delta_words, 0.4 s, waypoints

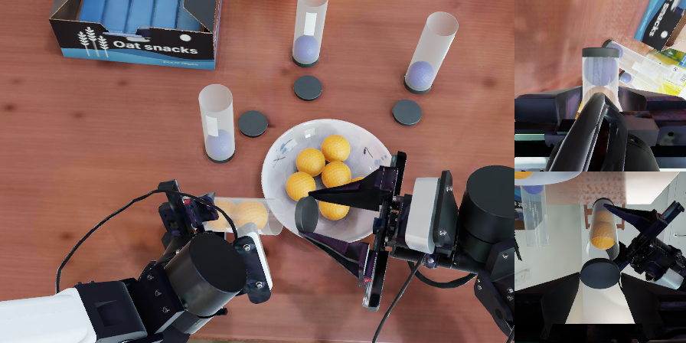R 66 597 244, -95 16 26, -26 1 -96, 44. L -46 657 271, 20 55 81, -26 -77 59, 41. Camera 741, 1 90 44, 100 -1 0

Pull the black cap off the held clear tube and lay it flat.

R right 35 down 24 near 17 tipnear 9 cw 4 tipright 18 close 44 L right 2 up 4 tipleft 1 close 41
